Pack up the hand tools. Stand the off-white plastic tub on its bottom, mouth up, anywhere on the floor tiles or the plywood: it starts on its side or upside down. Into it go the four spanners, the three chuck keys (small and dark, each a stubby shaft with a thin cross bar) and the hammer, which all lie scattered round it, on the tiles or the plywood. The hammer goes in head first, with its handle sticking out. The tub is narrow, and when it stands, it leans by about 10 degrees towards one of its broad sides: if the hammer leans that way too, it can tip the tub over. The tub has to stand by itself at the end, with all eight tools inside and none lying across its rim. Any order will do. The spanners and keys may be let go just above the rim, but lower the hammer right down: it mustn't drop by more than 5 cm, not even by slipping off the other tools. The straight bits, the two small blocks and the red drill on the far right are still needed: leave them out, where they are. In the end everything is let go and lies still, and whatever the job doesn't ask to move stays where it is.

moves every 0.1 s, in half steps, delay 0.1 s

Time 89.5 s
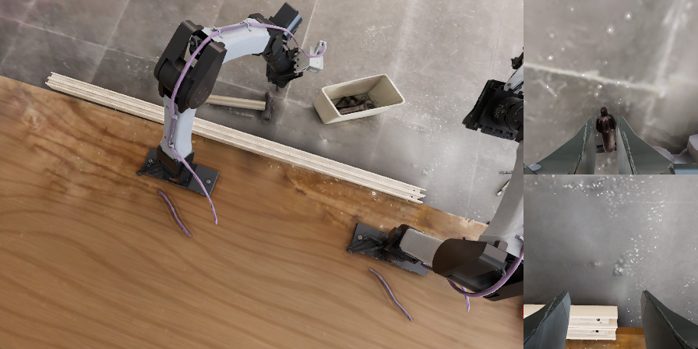C578 R618673322516584552596500471042 L518718371550586496497497400012

L544366500512470485490
L546374487508466491490
L559356482509460489490
L579340478513458483490
L582340475513454481490
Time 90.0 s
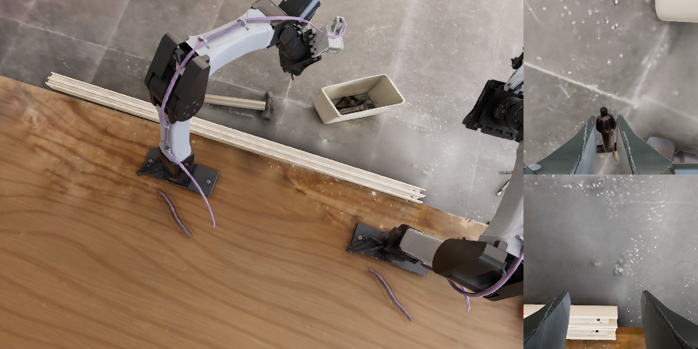C578 R618673322516584552596500471042 L529698367554584507513500401012

L588358467509452482490
L593372463510450484490
L590402466508454485490
L583438470505456490490
L570464475501458496490
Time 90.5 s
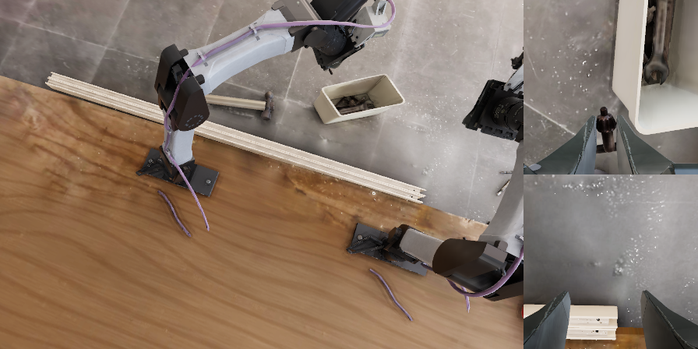C578 R618673322516584552596500471042 L548679358558579521533502405012

L547474489503466495490
L551474487506468492490
L561474482507466489490
L577478470507466489490
L570502469505466490490
